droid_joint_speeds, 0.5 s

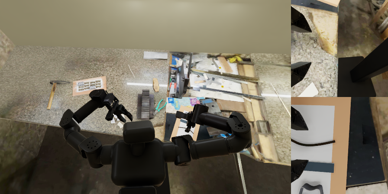R joints -1 -114 23 -142 -53 48 25, 247 -379 58, 0 0 -100, 93 -36 0, 61. L joints -64 52 -72 -98 6 -58 -78, 295 93 124, -35 -47 -81, 5 86 -51, 62. Camera -127 -50 1289, 48 0 -88, -3 -100 -2

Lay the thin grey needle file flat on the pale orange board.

[0.00, 0.00, 0.00, 0.00, 0.00, 0.00, 0.00, 0.40, -0.17, 0.03, -0.11, -0.07, -0.77, -0.42, -0.14, 0.39]
